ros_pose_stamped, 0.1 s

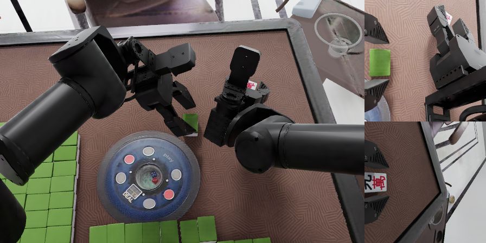R 652 -172 42, 71 -36 -60, -45 -89 0, 49. L 564 -17 41, -4 -51 -86, -100 8 0, 62. Camera 161 28 752, 49 -3 -87, -7 -100 0
right_pose: {position: {x: 0.6519, y: -0.1717, z: 0.0423}, orientation: {x: 0.870, y: -0.207, z: 0.435, w: 0.103}}
right_gripper: {position: 0.0489}
left_pose: {position: {x: 0.5644, y: -0.0173, z: 0.0410}, orientation: {x: 0.654, y: -0.709, z: 0.179, w: 0.193}}
left_gripper: {position: 0.0621}

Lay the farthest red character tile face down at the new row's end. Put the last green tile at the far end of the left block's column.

right_pose: {position: {x: 0.6510, y: -0.1723, z: 0.0316}, orientation: {x: 0.871, y: -0.207, z: 0.435, w: 0.103}}
right_gripper: {position: 0.0481}
left_pose: {position: {x: 0.5634, y: -0.0173, z: 0.0294}, orientation: {x: 0.655, y: -0.708, z: 0.178, w: 0.193}}
left_gripper: {position: 0.0620}
